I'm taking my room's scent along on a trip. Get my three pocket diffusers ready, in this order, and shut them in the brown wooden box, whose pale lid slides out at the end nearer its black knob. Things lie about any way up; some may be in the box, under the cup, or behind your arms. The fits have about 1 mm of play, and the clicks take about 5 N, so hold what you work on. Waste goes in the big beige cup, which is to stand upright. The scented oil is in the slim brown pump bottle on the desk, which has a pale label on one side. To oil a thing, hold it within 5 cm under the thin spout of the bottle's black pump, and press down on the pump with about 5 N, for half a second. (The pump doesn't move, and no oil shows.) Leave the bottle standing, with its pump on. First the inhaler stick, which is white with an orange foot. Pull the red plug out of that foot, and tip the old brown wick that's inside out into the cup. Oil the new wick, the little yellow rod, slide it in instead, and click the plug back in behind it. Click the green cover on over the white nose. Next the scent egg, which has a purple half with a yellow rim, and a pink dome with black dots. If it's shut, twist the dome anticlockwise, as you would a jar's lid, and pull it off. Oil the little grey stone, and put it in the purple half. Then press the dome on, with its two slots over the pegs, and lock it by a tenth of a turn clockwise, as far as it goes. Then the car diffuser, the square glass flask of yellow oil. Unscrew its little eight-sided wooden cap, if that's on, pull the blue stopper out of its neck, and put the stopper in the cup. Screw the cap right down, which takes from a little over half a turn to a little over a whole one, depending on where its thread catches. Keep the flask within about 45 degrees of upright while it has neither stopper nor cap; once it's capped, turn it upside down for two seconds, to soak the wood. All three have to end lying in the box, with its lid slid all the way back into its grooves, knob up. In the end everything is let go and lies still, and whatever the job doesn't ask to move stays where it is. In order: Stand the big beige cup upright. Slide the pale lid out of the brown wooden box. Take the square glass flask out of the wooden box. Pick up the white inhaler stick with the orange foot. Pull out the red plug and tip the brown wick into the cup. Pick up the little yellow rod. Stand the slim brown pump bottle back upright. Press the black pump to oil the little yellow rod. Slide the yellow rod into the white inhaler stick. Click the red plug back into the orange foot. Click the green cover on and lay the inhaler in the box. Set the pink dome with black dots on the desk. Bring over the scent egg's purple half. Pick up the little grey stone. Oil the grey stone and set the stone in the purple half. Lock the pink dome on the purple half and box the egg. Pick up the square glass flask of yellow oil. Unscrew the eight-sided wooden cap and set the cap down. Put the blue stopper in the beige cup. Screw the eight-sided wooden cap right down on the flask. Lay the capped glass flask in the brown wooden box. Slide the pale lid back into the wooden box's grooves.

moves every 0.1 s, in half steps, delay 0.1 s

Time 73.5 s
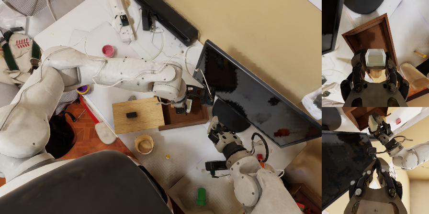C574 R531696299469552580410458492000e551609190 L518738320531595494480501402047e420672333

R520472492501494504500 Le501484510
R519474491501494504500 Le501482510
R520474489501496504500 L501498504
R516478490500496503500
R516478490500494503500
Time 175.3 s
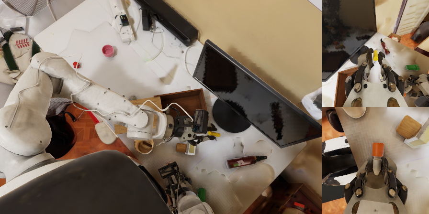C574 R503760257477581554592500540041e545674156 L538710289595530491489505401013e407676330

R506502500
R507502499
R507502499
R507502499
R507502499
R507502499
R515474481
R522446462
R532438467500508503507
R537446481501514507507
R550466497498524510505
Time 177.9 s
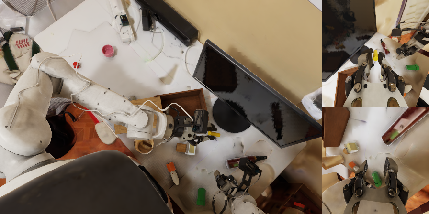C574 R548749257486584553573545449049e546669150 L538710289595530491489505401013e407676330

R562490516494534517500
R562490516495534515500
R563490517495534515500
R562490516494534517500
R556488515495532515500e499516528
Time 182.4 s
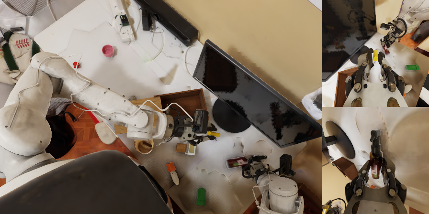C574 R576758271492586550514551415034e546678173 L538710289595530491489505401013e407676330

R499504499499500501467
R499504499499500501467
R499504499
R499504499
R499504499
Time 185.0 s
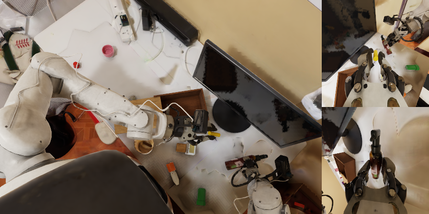C574 R573748270510579560534554423034e543678159 L538710289595530491489505401013e407676330

R472478497516488468490
R472480497516488468490
R473480498518488466490e477508461
R472480497518488466490e475508466
R472480497518490469490
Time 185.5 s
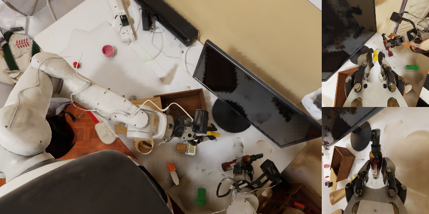C574 R567743269526564572558549435034e539678148 L538710289595530491489505401013e407676330

R473478495518490469490
R472480497516488468490
R472480497516488468490
R473480498518488466490
R475480497518488466490
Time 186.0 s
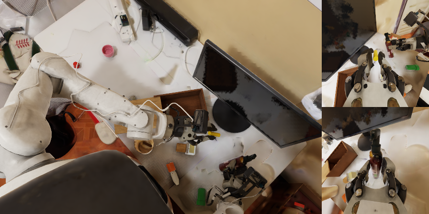C574 R562738268535543583577537449034e535679143 L538710289595530491489505401013e407676330

R475482494516490468490
R478484494516490468490
R477484497516488468490
R483488497516490468490
R486490497516490468490e483520502
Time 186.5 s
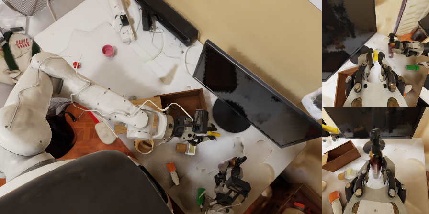C574 R556734267536518592590518461034e532681141 L538710289595530491489505401013e407676330

R489496500515490469490e483524508
R496502498515492472490
R500508500509496483490
R500514500503498494490
R500508503
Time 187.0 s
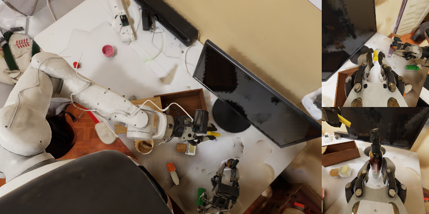C574 R554735267532502595595501468034e530685143 L538710289595530491489505401013e407676330

R501508501
R500506503504500499490
R500506503
hold
hold
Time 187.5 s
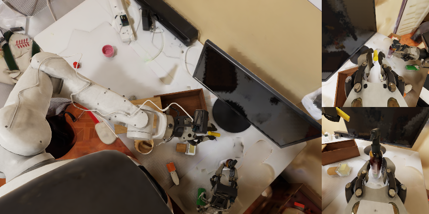C574 R554738267531500595595501469034e529687145 L538710289595530491489505401013e407676330

R501494501
R500494503
R501494501
R501494501
R501496501
R501494501
R501494501
R501496501
R501494501
R501494501
R501496501
R501498501
R501500501
R501504501
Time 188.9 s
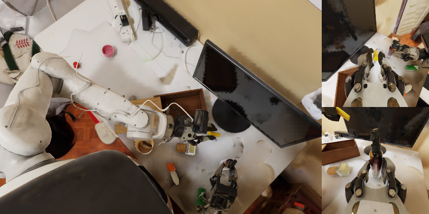C574 R554738267531500595595501469034e528687145 L538710289595530491489505401013e407676330

R501506501
R500508500
R500508500
R500504500
hold
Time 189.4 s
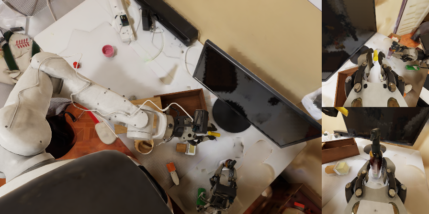C574 R554741267531500595595501469034e528688146 L538710289595530491489505401013e407676330

R501496501
R501496501
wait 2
R500498500500500500525
R500498500500500500525
R500500500500500500522
R500500500499500499505
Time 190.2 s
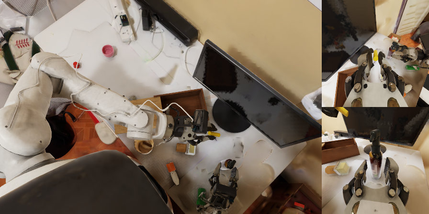C574 R554740267531500595595501469054e528688146 L538710289595530491489505401013e407676330

hold
hold
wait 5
R496502490 L501500499
R492502477 L500500497
R489502469 L502502496497500500490
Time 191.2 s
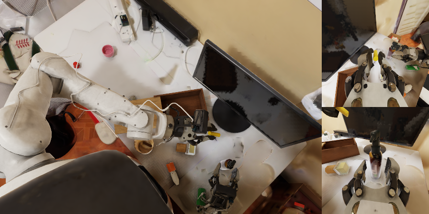C574 R554740266531500595595500469057e528688146 L538710289595530491489505401013e407676330

R488502470 L502502496
R491502479 L500502494
R489502477 L502504493494500500490
R488500473499498501500 L500506489490500501490
R486500471 L500508489490500501490
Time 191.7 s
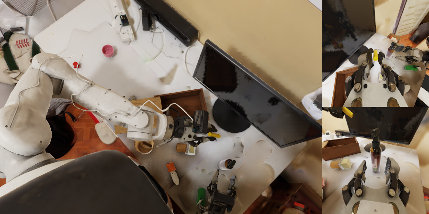C574 R552740260531500595595500469057e528685141 L538711287595530490489502401013e408677329

R486498471500498503500 L503508489490500501490
R481492477497494503460 L502510484487500501490
R479488481494490506460 L502512482483500500490
R479482487494490506460 L502514479482500501490
R483484488494492503474 L503514483486500503490
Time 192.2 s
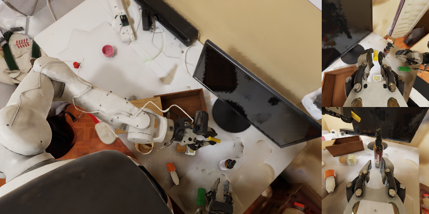C574 R548738254526503596597501474019e529680136 L538713284595529486489490401013e408679327

R483482494494490503488 L503510483484500501490
R482478498494488506500 L502512482482498501490
R482474501494488506500 L502514479482498501490
R483474500493488504500 L503514477483500502490
R486480500493490504500 L503512483486500503490
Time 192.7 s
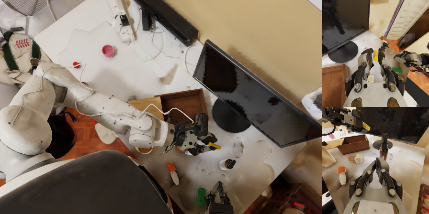C574 R543733253516510598598504483000e531673132 L539716279594528482489476404013e408683324

R491478505494490506500 L503510483484500501490
R493474510493486507500 L502514479482500501490
R496468510493486504500 L502516479482498501490
R497466511493488504500 L502516479480498502490
R497478508496492504500 L502510484487500501490
